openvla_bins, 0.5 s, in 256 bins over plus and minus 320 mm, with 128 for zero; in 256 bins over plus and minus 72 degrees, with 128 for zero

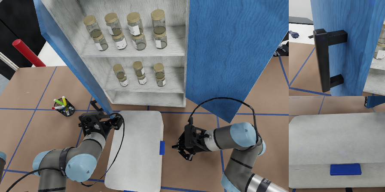R 136 228 761, -61 35 71, 10 -85 51, 0. L -163 89 775, 8 -40 92, 98 -12 -14, 88. Camera 923, -18 -52 -84

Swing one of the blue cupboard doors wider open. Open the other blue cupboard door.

128 128 128 128 128 128 1 101 135 130 130 133 136 255
